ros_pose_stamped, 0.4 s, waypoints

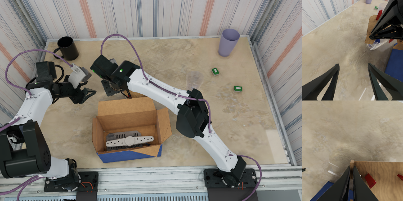R 354 139 148, 47 21 -86, 41 -91 1, 7. L 343 245 156, 49 -59 -65, -77 -64 0, 60. Camera -169 -2 936, 50 0 -87, -2 -100 -1
right_pose: {position: {x: 0.3542, y: 0.1392, z: 0.1481}, orientation: {x: -0.942, y: -0.203, z: -0.261, w: 0.053}}
right_gripper: {position: 0.0071}
left_pose: {position: {x: 0.3425, y: 0.2453, z: 0.1555}, orientation: {x: 0.823, y: -0.382, z: 0.381, w: 0.180}}
left_gripper: {position: 0.0601}

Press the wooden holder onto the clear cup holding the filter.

right_pose: {position: {x: 0.3591, y: 0.1372, z: 0.1426}, orientation: {x: -0.941, y: -0.204, z: -0.264, w: 0.051}}
right_gripper: {position: 0.0000}
left_pose: {position: {x: 0.3424, y: 0.2451, z: 0.1554}, orientation: {x: 0.823, y: -0.382, z: 0.380, w: 0.180}}
left_gripper: {position: 0.0604}
